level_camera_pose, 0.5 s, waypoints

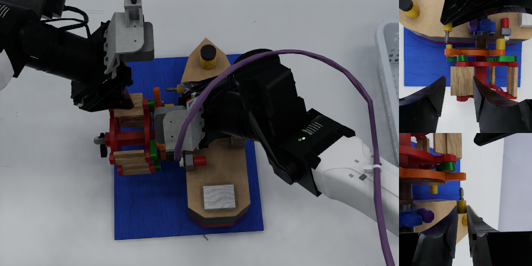R -13 701 347, -79 46 41, -7 -73 68, 12. L -98 670 333, 74 67 5, 8 -3 -100, 35. Camera 860, 1 93 37, 100 -1 0
R497675337421546541493427568012 L476667333574567505508497400035

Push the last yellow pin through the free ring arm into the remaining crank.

R497675336421546541493427568000 L477668334576564505507500400035
